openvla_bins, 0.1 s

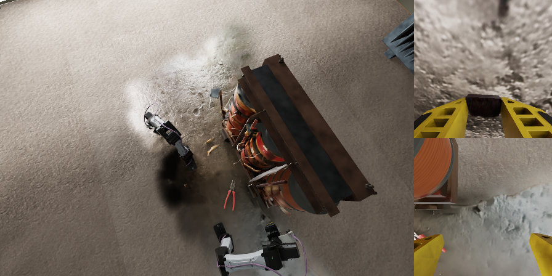R 389 537 981, 42 6 91, 44 86 -26, 94. L -368 -55 1461, -1 29 96, 31 -91 28, 34. Camera 1395, 1 -29 -96

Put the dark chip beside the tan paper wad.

128 128 128 128 128 128 255 143 128 117 134 126 148 0
